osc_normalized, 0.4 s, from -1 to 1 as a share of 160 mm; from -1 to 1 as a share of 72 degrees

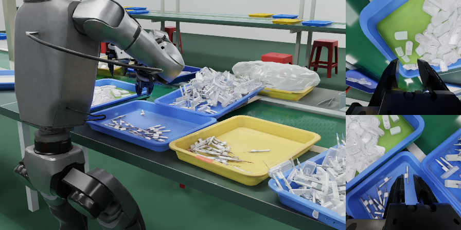R 285 13 72, 34 48 -81, 78 -62 -4, 20. L 354 200 99, 8 12 -99, -90 44 -2, 37. Camera -565 -816 395, 73 61 -32, 64 -77 0

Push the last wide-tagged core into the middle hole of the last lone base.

[0.005, 0.002, -0.088, -0.003, -0.002, 0.008, 0.46, -0.006, 0.009, -0.091, 0.009, -0.001, -0.004, 0.05]
